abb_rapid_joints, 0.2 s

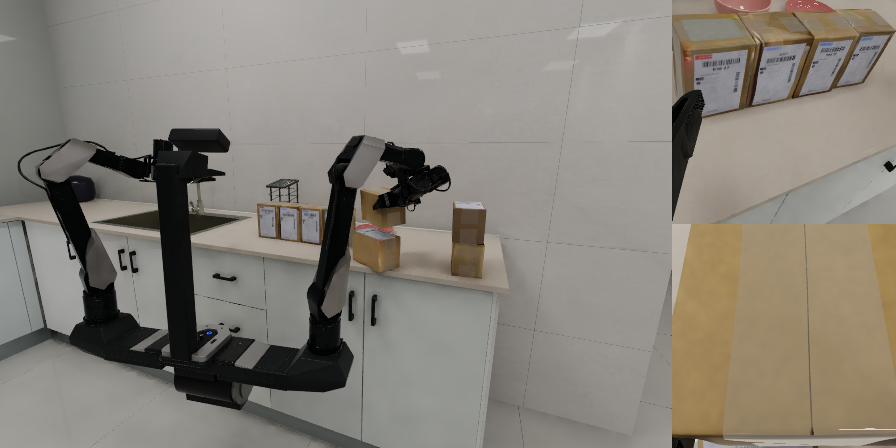R joints -50 100 -90 60 63 -74, 305 -466 194, 78 48 -41, 55 -83 8, 79. L joints -29 77 -56 -16 -11 -10, 313 126 275, 74 -66 -12, -62 -75 23, 105. Camera -737 -523 371, 95 20 -22, 21 -98 0
T_ROB_R: MoveAbsJ [-49.6,99.8,-89.7,59.6,63.0,-73.9], vmax, fine, tool0;
T_ROB_R: g_MoveTo 78.6;
T_ROB_L: MoveAbsJ [-29.3,76.9,-55.7,-15.6,-10.8,-10.4], vmax, fine, tool0;
T_ROB_L: g_MoveTo 105.3;

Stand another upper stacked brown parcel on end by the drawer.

T_ROB_R: MoveAbsJ [-45.5,93.6,-84.1,47.8,63.2,-71.0], vmax, fine, tool0;
T_ROB_R: g_MoveTo 61.7;
T_ROB_L: MoveAbsJ [-28.9,79.7,-57.6,-14.5,-9.7,-18.6], vmax, fine, tool0;
T_ROB_L: g_MoveTo 106.0;
